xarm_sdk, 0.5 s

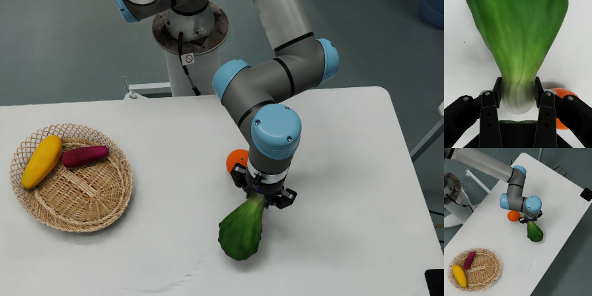R 486 397 70, 0 -1 -100, -12 -99 1, 45. Camera 809 438 887, -44 -18 -88, -39 92 1
arm.set_servo_cartesian([486.1, 396.8, 69.8, 179.5, 0.1, -6.9])
arm.set_gripper_position(429)

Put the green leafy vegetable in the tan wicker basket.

arm.set_servo_cartesian([511.1, 283.0, 108.6, 179.8, 0.0, -19.2])
arm.set_gripper_position(283)
